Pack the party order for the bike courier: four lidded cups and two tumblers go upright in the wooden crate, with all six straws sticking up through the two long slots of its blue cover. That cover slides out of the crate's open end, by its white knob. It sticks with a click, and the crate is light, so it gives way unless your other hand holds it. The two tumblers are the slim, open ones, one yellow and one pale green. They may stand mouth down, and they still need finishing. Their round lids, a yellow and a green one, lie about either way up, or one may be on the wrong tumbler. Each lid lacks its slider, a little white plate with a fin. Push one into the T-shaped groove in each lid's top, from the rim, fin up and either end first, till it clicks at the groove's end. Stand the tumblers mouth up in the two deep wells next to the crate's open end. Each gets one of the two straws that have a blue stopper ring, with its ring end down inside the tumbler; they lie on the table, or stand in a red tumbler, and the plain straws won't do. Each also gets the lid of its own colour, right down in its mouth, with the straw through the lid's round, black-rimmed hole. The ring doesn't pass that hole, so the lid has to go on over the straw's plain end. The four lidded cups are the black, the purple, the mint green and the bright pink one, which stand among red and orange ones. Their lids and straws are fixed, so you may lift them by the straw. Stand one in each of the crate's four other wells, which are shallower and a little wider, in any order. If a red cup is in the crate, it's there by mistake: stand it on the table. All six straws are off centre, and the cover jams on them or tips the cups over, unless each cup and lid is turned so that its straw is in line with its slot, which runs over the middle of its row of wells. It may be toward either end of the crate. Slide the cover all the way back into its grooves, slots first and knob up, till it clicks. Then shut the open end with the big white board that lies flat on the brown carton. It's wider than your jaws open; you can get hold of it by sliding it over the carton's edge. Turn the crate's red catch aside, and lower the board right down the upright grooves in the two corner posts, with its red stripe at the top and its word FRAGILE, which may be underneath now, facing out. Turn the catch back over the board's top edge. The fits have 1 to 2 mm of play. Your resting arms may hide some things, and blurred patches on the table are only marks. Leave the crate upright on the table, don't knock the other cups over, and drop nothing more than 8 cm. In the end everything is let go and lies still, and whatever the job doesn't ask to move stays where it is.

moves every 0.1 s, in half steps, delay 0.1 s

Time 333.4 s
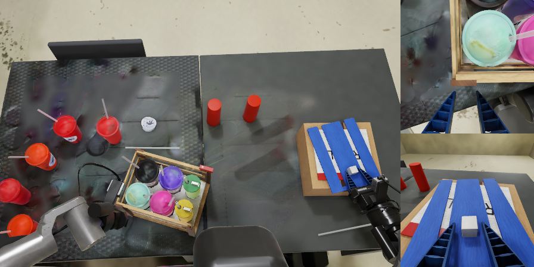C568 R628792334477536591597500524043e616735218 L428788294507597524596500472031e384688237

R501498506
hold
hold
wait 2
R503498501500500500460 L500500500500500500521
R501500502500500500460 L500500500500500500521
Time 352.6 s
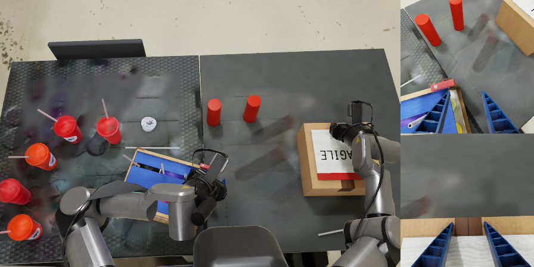C568 R624796378500578562600500501050e607728273 L509767321534577554585500447048e423724286

R501506497
R500506496
R498506496
R500504491 L501510502
R499502485 L501522502
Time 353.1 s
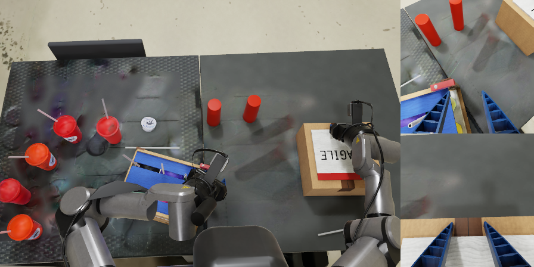C568 R624796378499578562600500501050e607728272 L509767321534577555585500447048e422725286

R501502475496500500500 L502536499
R505502469491500500500 L504544498
R508502465487500500500 L505532506
R506502462484502499500 L507516514
R505504460484502499500 L513502523
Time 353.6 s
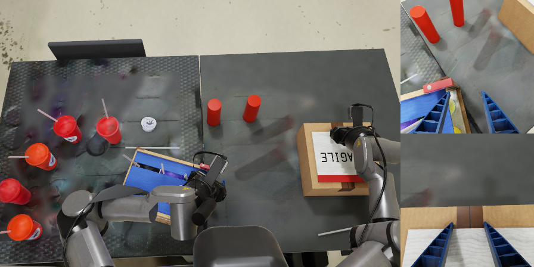C568 R624795373499581558600501501050e610728269 L509774322533577554585500447049e422728284

R504506458481500498500 L516500524
R506508457481500498500 L514498524
R504508458482500500500 L508496527
R504508456482500500500 L502496528
R504506458482500500500 L498496528
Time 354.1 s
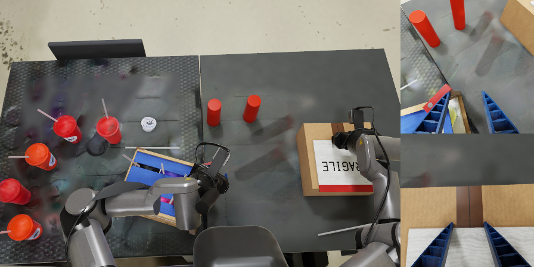C568 R624796363499589545600501501050e612725268 L511775329533577554585500447049e424728285

R504502467486500498500 L494496525
R504502471488500499500 L494496520
R503494483493498499500 L497498512
R505486496 L500498504
R503468501 L504494500
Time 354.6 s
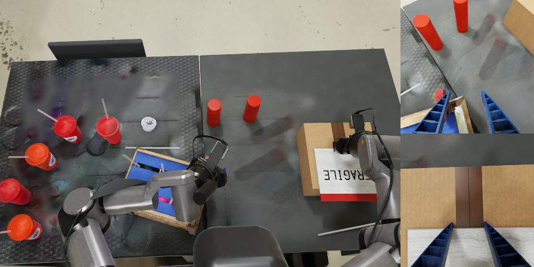C568 R624796356499593536600500501050e614723268 L510775333533577554585500447049e424726286

R504452503 L508492498
R503454505 L508474498
R503466505 L506458499
R502480504 L505458502
R503486505 L503470501e502496504
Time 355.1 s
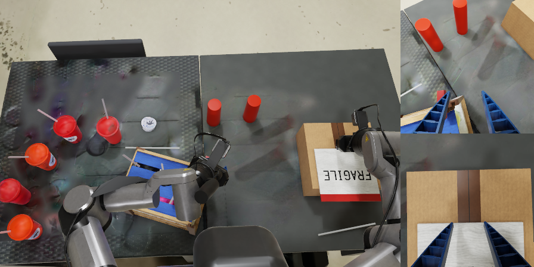C568 R624789355499594535600500501050e615720267 L511770333533577554585500447049e424724287

R502492504 L502484499e502502499
R502492504 L505494497
R504492505
R504494505
R504494505
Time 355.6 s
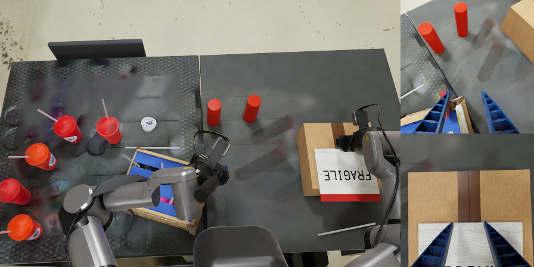C568 R624788355499594535600500501050e615720267 L511767333533577555585500448049e425724287

R502492504
R502492504
R503492505
R503494505
R502494504
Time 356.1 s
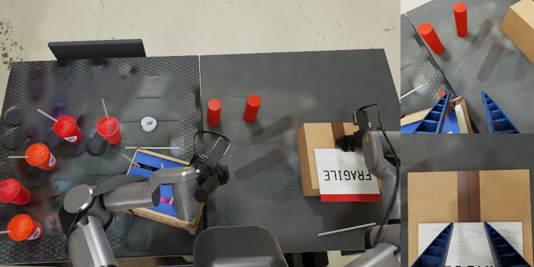C568 R624788355499594535600500501050e616720267 L511767333534577554585500447049e425724287

R502494504
R502494504
R502494504
R502494504
R507494497505496497484
R513494490509490496484
R526496470519478493491
R535496457528470489500
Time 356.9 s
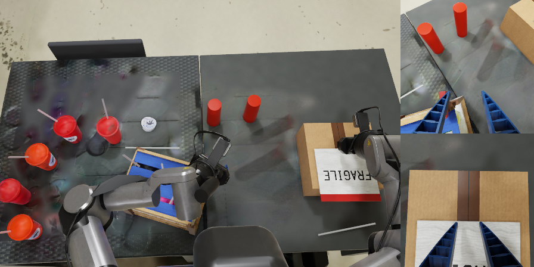C568 R625788354499592538600499505035e617720264 L511767333534577554585500447049e425724287

R543500433533464482500
R543502422537460480500
R539504410535462477500
R534502413535466477500
R521504441521482488500
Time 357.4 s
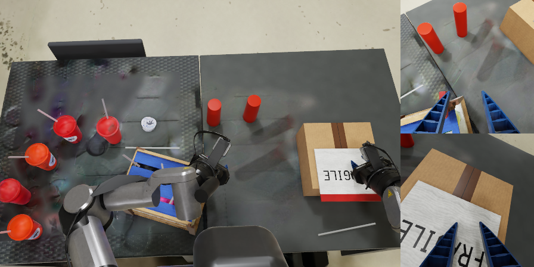C568 R632786341493575565590477537035e627717232 L511767333534577554585500447049e425724287

R516500446522486485500
R505488469520486486500
R507498455519488489500
R505488469520486486500
R505496451524488484500
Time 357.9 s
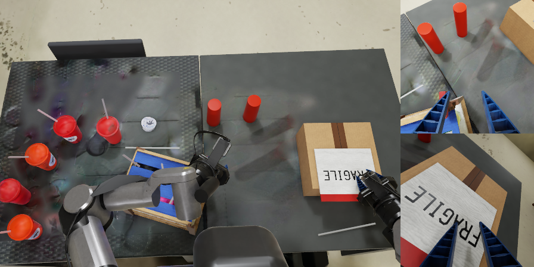C568 R634786327489561578576454546035e620726212 L511767333534577554585500447049e425724287

R500488467522488485500
R500496453524488486500
R501488469521488483500
R497496453528490480500
R489492443538480469500
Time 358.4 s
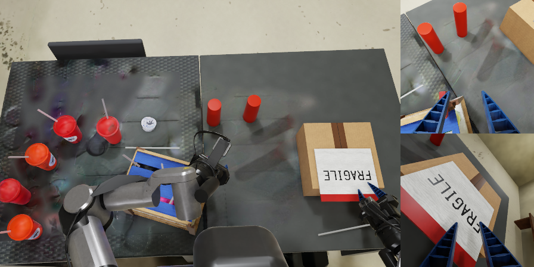C568 R633785316486546587560434545035e607738201 L511767333534577554585500447049e425724287

R496500455525490483500
R494502465528492480500
R480506458540482463500
R475530457543484464500
R476534467543486464500
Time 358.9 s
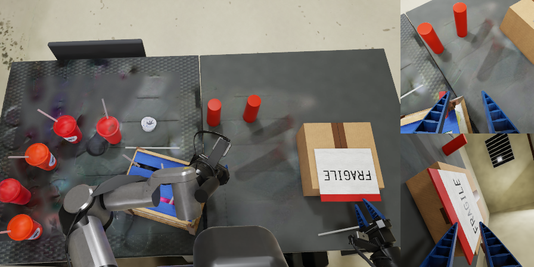C568 R628787303479523595530409528035e591751200 L511767333534577554585500447049e425724287

R473536480537488467500
R473536486534490468500
R481522493525492479500
R491512500515496489500e525496526
R502502504507498492500e519492507
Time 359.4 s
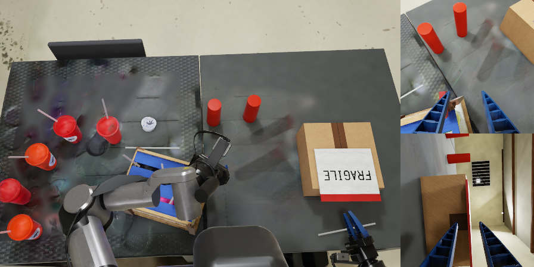C568 R620795298472501596502400501035e589758212 L511767333534577554585500447049e425724287

R498506501
hold
R502498504
hold
hold
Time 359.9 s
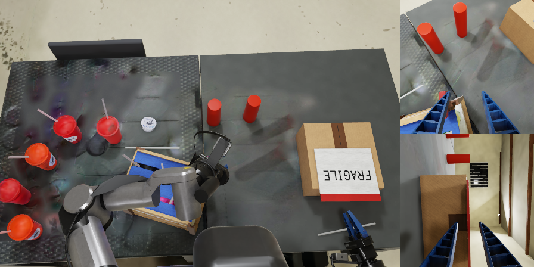C568 R620796298471500596500400500035e591757213 L511767333534577554585500447049e425724287

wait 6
R499500507
R496498515
R490498529
R485500538
R483498539e499500503
R486498536e503498501
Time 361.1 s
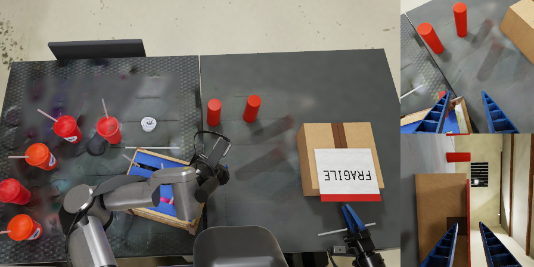C568 R619796303472501596499400500035e590758214 L511767333534577554585500447049e425724287

R487502524
R491500522
R493498514
R495498504
hold
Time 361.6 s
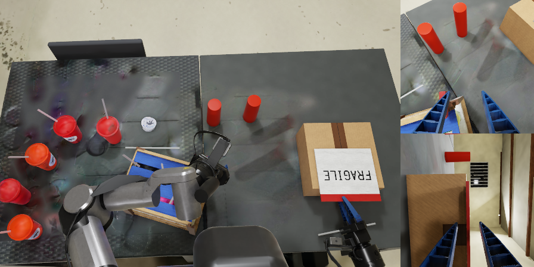C568 R617795310471500596499400500035e591758215 L511767333534577554585500447049e425724287

hold
hold
R497502499499500503465 L488500499503502496500
R499502498499500503465 L477498498506504493500
R499500498500500500480 L446500493510508484500
L423500488516512477500
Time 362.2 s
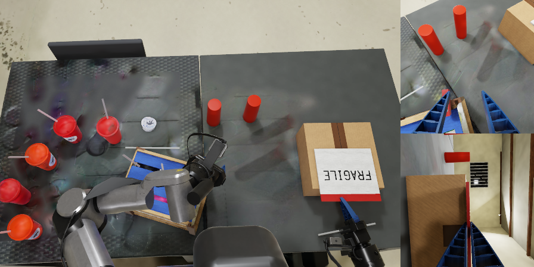C568 R617796310471500596500400500005e591758215 L510767332537575555584499446049e421724285

L389504475521514474500
R500500500500500500495 L374502463524516471500
R500488500 L365502445521514474500
R500476500e502490472 L366496433521514479500e425394332
R494454505495504504495e493486448 L376490411517514485500e456394344
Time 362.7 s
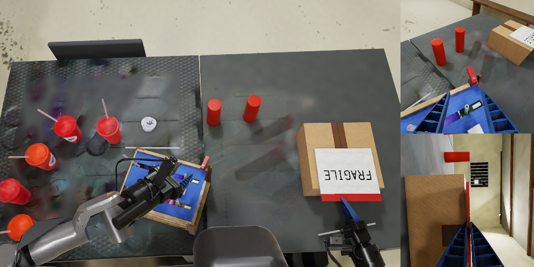C568 R617794310472500596500400500005e590757213 L483763324564547561572491431049e387713247

R486442513489504510495 L383490398515512490500e483400357
R465428534484508518495 L397484381513514494500e502398370
R453424555479512526495 L397478363512516497500e519394372
R433418569478510528496 L397468345509518500500e537386363
R427422575475510527496 L393460327508520503500e556386352
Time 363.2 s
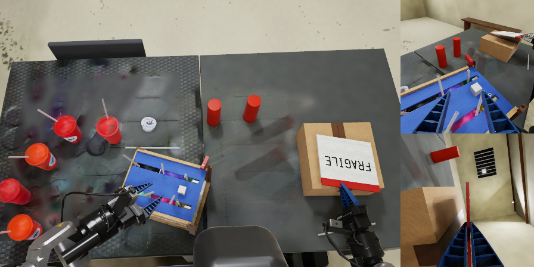C568 R613780318480509597516402512005e588753200 L464759308572534561566494425049e382697220

R424430574477508522496 L398456327503520507500e567390357
R441458544488500512496 L421474367499514512500e556412400
R443466538487498510496 L434480390495510513500e554428423
R464476532486506513496 L465490446496504506500
R434456547480502514496 L480494476
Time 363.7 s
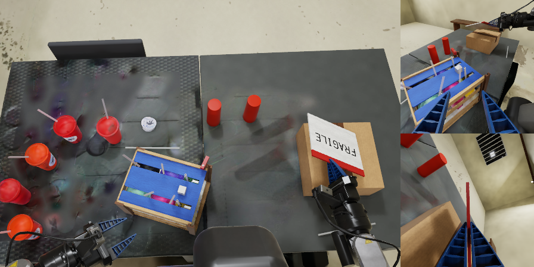C568 R599764335486522597540412526005e615728206 L447750279578533553557499418049e393679196

R425446562472510525496 L487490477501502502500
R402424569468510526496e544332690 L489496485
R399418562465510528496e504372658 L496500495
R400414541465512528496
R396410528461518534496e482488597
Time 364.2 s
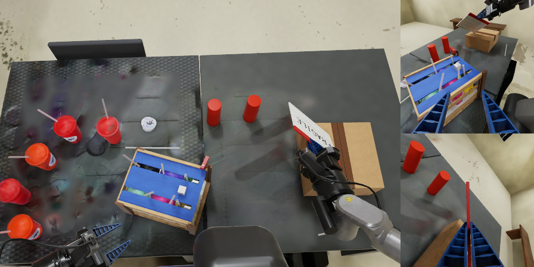C568 R582753347490546588563434542005e628697241 L444748276578534553556500417049e396677193

R376406499456522539496e471528611
R356404478452522543496e452548640
R335406457453522540496e423544668
R336408449459522535496e396514673
R344422448464524531496e382482656
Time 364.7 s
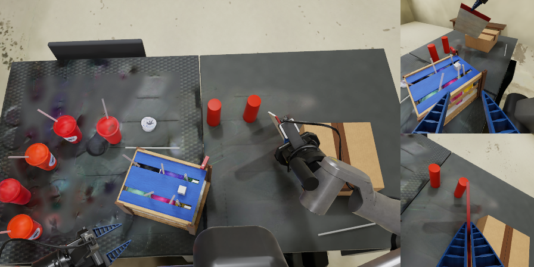C568 R558740343491574567588474540005e618701267 L444748275578534553556500417049e396677193

R360436458470524525496
R376456457473528522496
R376464453474532519496e383446571
R377468450473536513496e384412549
R384468451475540508496
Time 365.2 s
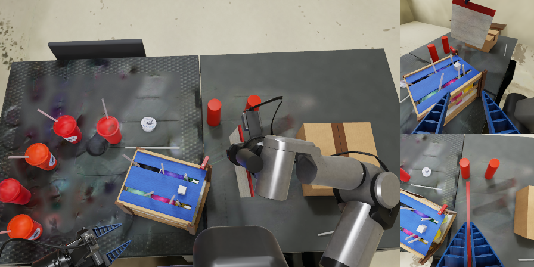C568 R527729330489588546598503518005e591695294 L444748275578534553556500417049e396677193

R396474454478542500496
R406484456477542493496e376418499
R433500470480536492496
R454512482486530493496
R478522491491518495496
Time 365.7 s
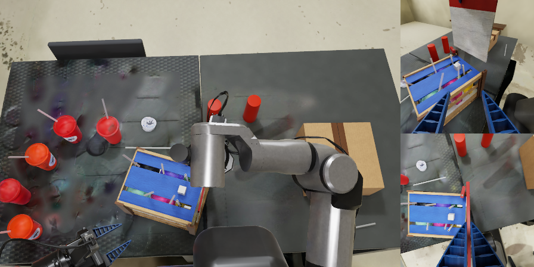C568 R502727318504597525597502476005e561676298 L444748275578534553556500417049e396677193

R492522497e495480494
R498514501e507480492
R504500505
hold
hold
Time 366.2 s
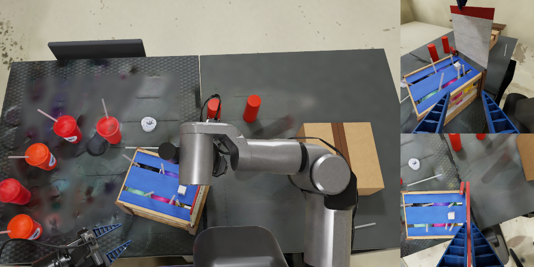C568 R500730317507597523596500471005e557674297 L444748275578534553556500417049e396677193

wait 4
R499502503
R499504507
R500504504
R500506500e504474489
R500510500e506470488
R504506505
R501508502
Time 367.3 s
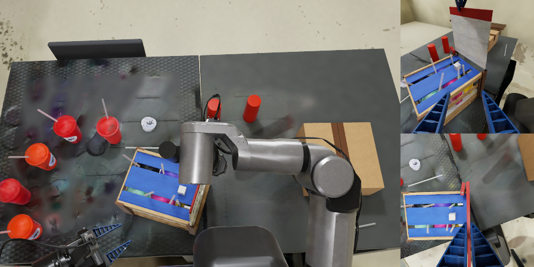C568 R499732318506597523596500471005e558671296 L444748275578534553556500417049e396677193

R501508502
R502508504
R503508505
R503510505e503490496
R502512504e503490496
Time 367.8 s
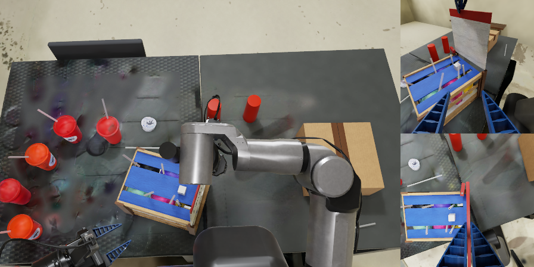C568 R499733319506597522596500471005e558671296 L444748275578534553556500417049e396677193

R502512499
R500514496504502498495
R498522492505502497495
R497528488505500497495
R498532492
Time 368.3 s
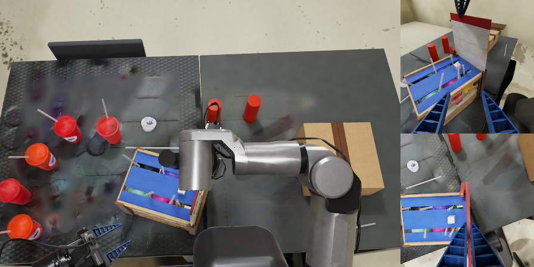C568 R499736318507597525595500470005e558670295 L444748275578534553556500417049e396677193

R500534496
R501550497
R499566498
R500580496
R500500500
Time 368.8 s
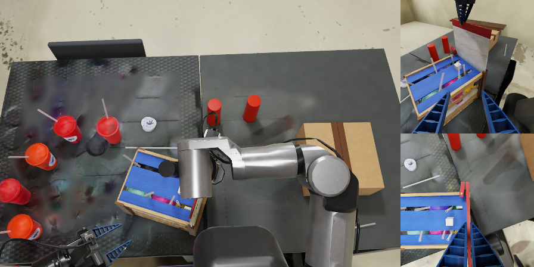C568 R499742317508596526596500470005e558672296 L444748275578534553556500417049e396677193

R500500500500500500496
hold
hold
hold
hold
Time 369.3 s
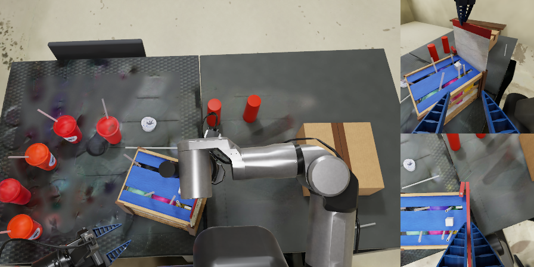C568 R500743317508596526595500470005e558672296 L444748275578534553556500417049e396677193

R500494500504500498495
R500488500506500499496
R498500501
R501516502
R500544500
R499564498
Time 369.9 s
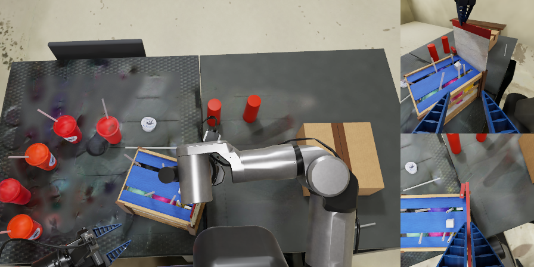C568 R499743317508595530595501470005e558672296 L444748275578534553556500417049e396677193

R502588495
R500500500500500500495
R500500500
R501508497
hold
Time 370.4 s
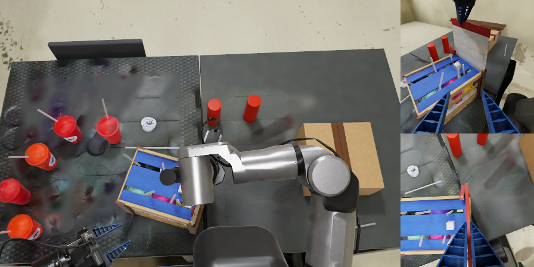C568 R500743318508594532595502470005e558672296 L444748275578534553556500417049e396677193

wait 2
R497498499495500498495
R496494500492498497495
R496506500
R497520499
R499546498
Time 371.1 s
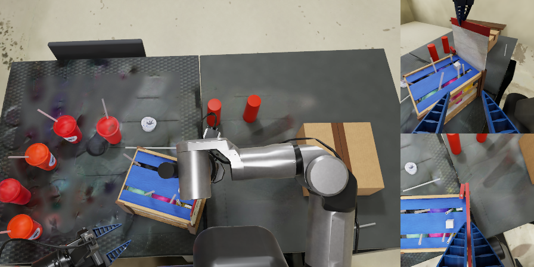C568 R499743318509595529595500470005e557672296 L444748275578534553556500417049e396677193

R499564498
R500500500
R500500500
R501506502
R500504500
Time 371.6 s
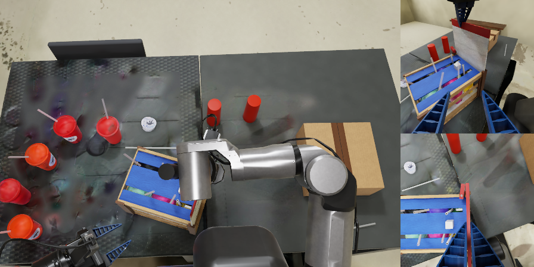C568 R500744318509595529596500470005e557673297 L444748275578534553556500417049e396677193

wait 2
R500498500504500500495
R502492499508500498496
R503504501
R502518504
R502542504
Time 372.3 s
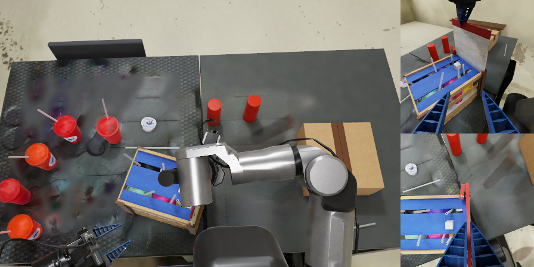C568 R500745318509594532596501470005e557673297 L444748275578534553556500417049e396677193

R501560502
R502568499
R500500500
R500500500
R501510502
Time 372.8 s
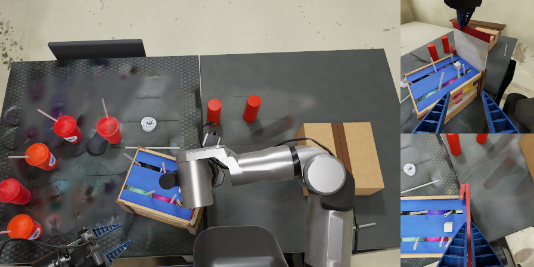C568 R500748318509594532595501470005e557674297 L444748275578534553556500417049e396677193

hold
hold
R502498504
R505494506
R505506506
R503520505
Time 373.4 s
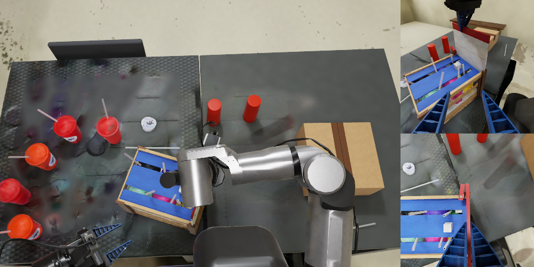C568 R500749318509594532596500471005e558675297 L444748275578534553556500417049e396677193

R502548504
R503572501
R504594494
R504592485
R500500500500500500495
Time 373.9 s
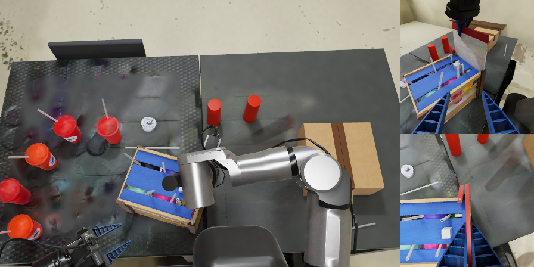C568 R501755320509594534595502470005e558678298 L444748275578534553556500417049e396677193

R500500500500500500496
R500502496
R500498496
hold
hold
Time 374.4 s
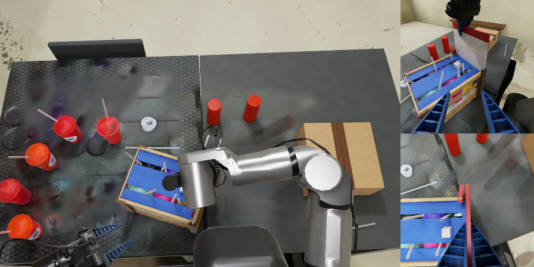C568 R501754320510594534595501470005e558678298 L444748275578534553556500417049e396677193

R493496494497502499495
R488492493496504500495
R489506496
R493522499
R494550501
R500500500
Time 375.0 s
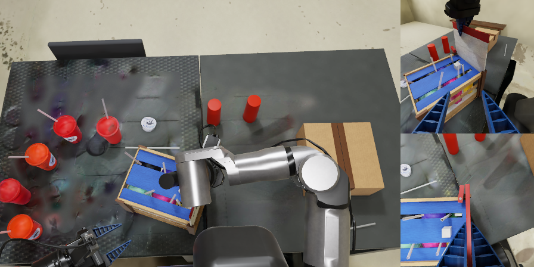C568 R500753319511594532595500468005e556678298 L444748275578534553556500417049e396677193

R500500500
R501506497
hold
hold
hold
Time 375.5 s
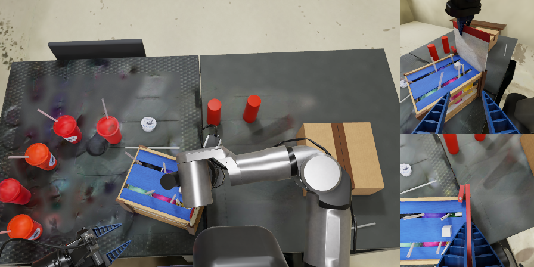C568 R501753319510594532595500468005e557677298 L444748275578534553556500417049e396677193

R496498497499502498495
R493496494501504497495
R490494494502506499495
R491494495
R494510501
R495524503
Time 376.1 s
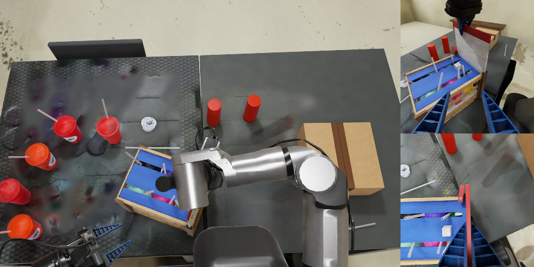C568 R500752318513594532594499465005e555677298 L444748275578534553556500417049e396677193

R496552502
R498570501
R499580498
R500580500
R500576500
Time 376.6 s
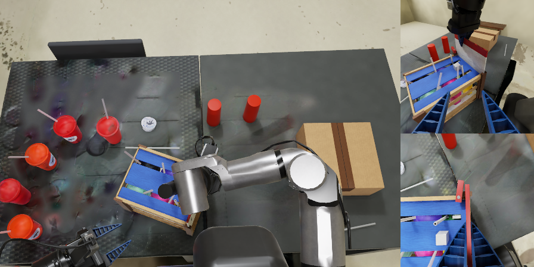C568 R499767318512594532594500465005e553684299 L444748275578534553556500417049e396677193

R502570499
R502550499
R502532499
R500522500
R502520499
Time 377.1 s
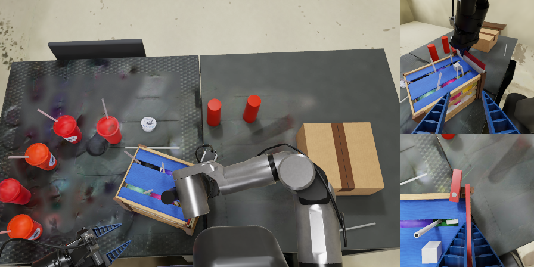C568 R499779318512594532594500465005e552691300 L444748275578534553556500417049e396677193

R502512499
R500506500
hold
hold
hold
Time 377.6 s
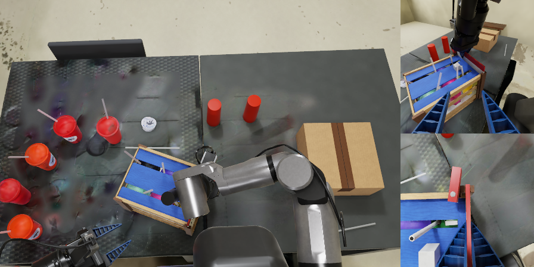C568 R499781318512594532594500465005e551692300 L444748275578534553556500417049e396677193

R501506502
R501508502
R500506500
hold
hold
hold
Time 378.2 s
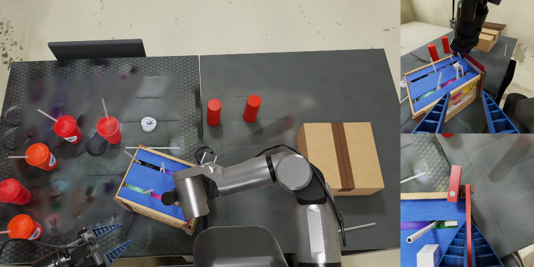C568 R499782318512594532594500465005e551693300 L444748275578534553556500417049e396677193

R502502499500502500514
R500502500500502500511
R501500502499500498508
hold
hold
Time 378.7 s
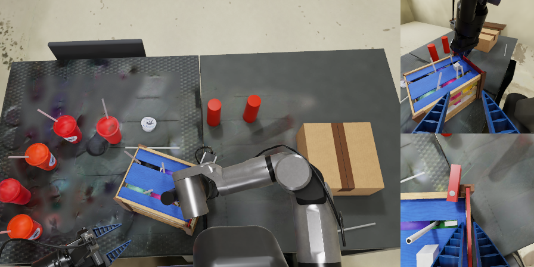C568 R499782318513594531594499465015e551693300 L444748275578534553556500417049e396677193

hold
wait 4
R498490496
R497478493
R494472492
R497472493
